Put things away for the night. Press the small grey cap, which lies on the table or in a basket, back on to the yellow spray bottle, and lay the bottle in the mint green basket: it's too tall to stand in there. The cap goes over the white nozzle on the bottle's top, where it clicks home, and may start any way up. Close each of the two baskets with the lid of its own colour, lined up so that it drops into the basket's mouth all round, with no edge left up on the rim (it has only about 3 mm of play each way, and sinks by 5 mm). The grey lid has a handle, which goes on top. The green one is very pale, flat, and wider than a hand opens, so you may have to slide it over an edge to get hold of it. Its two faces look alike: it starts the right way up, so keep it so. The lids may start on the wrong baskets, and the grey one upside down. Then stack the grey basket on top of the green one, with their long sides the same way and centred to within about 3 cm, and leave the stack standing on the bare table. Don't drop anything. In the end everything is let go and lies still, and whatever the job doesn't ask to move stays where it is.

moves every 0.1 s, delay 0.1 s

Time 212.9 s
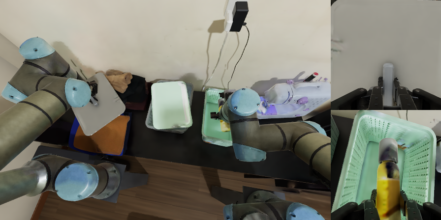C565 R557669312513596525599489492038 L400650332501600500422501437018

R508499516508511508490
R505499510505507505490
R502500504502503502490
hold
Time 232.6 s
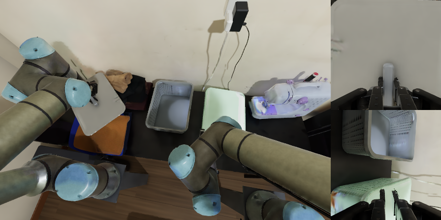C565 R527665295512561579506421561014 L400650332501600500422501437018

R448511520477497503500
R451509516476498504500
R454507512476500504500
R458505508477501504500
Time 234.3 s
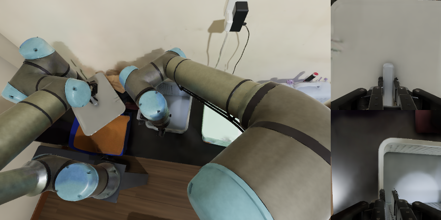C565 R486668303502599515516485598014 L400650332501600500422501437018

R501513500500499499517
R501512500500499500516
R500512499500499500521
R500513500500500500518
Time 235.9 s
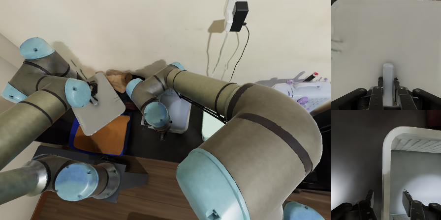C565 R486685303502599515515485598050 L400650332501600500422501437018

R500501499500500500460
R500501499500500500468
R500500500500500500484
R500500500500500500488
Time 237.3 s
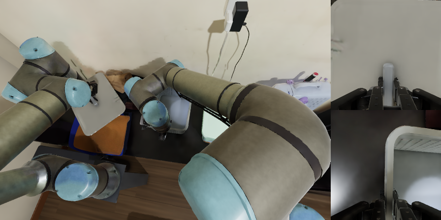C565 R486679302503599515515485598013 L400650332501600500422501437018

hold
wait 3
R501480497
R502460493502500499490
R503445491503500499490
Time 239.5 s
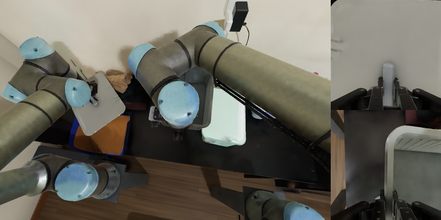C565 R504638293503598520515480597013 L400650332501600500422501437018

R560499506
R582501501499500500490
R590505492
R586509482
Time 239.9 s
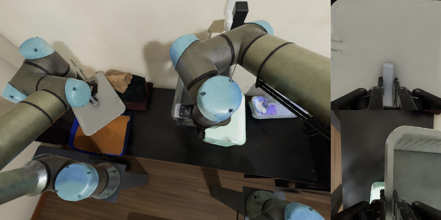C565 R527638294503598519515480597013 L400650332501600500422501437018

R573512476
R555512476501500500490
R533510483
R514505492
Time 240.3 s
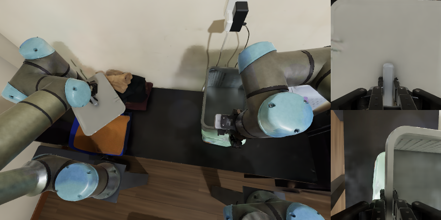C565 R552642286503598519515480597013 L400650332501600500422501437018

R503501498
hold
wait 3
R500506501
R500512502501499501490
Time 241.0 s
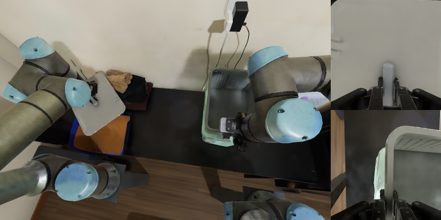C565 R554643285503598520515480597013 L400650332501600500422501437018

R500517503
R500516502
R500511502
R500505501500500500526
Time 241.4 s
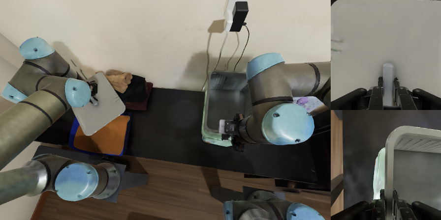C565 R554648285502598521514479597013 L400650332501600500422501437018

R500501500500500500526
R500500500500500500526
R500501500500500500514
hold
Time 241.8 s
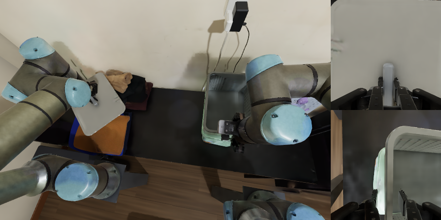C565 R554649286502598521514479597038 L400650332501600500422501437018

hold
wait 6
R500486497
R500472494
R500461493
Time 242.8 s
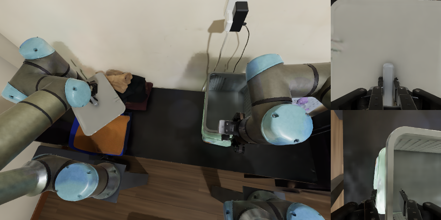C565 R554646285502598521514479597038 L400650332501600500422501437018

R500461493
R517463497500501500500
R533465501500503500500
R548467505500505500500
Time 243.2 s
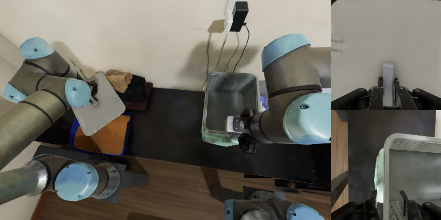C565 R558633283502598520515480597038 L400650332501600500422501437018

R550467506501505500500
R552467507501505500500
R551466507501505500500
R551467507500505500500
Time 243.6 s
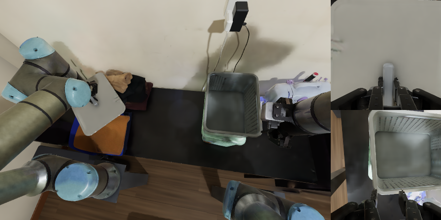C565 R576621285504598521521479595038 L400650332501600500422501437018

R552467506500505500500
R552467506500504500500
R552467506500504500500
R532479504
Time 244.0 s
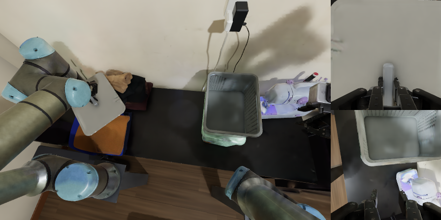C565 R595609287505598520527479594038 L400650332501600500422501437018

R513492502
hold
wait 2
L518489498500504500490
L535477496500508500490
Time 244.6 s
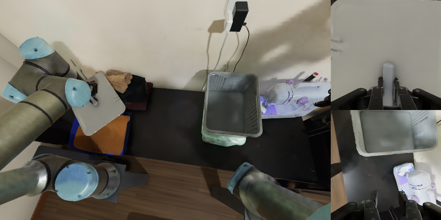C565 R601605288505598520528479594038 L401650331501600500422501438018

L549468496500511500490
L548468496500511500490
L548469497500511500490
L548469496501511500490
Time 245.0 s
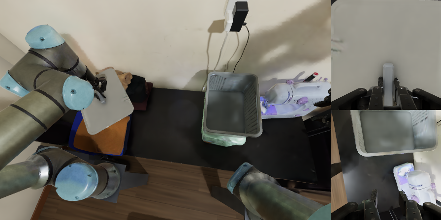C565 R601605288505598520528479594038 L417639330501600500414501448018

L548469496501511500490
L548468496500511500490
L530480498500506500490
L513492499
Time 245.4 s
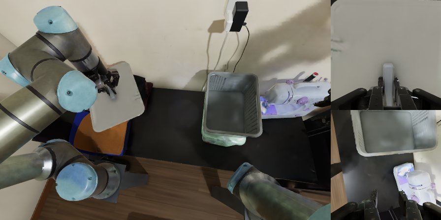C565 R601605288505598520528479594038 L434628328501600500408501461018

hold
hold
hold
L508498504500502500490
L531493513500505500490
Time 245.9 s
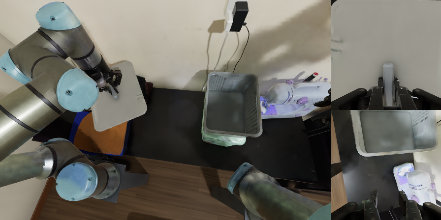C565 R601605288505598520528479594038 L436627328501600500408501461018

L565487525500510500490
L601485531500513500490
L631488528500517500490
L656495516500519500490
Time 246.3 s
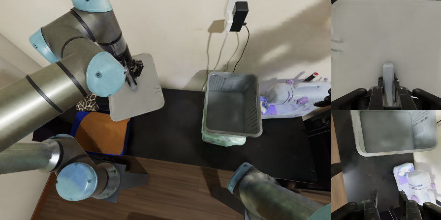C565 R601605288505598520528479594038 L462623337501600500404501474018

L604500505500513500490
L610507492500512500490
L625514478500514500490
L611512480500512500490
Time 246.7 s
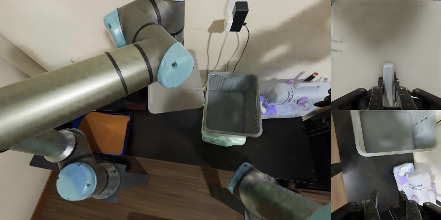C565 R601605288505598520528479594038 L508623338501600500400501492018

L597517470500511500490
L595520462500511500490
L610526450500513500490
L566519466500508501490
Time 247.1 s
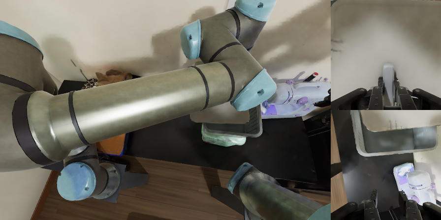C565 R601605288505598520528479594038 L548630325501600500400501509018

L528509484500503500490
L506502497
hold
hold
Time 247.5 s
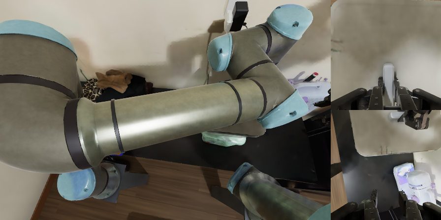C565 R601605288505598520528479594038 L560634319501600500401501513018

hold
L500505501
L500511503
L500516504
L500514503
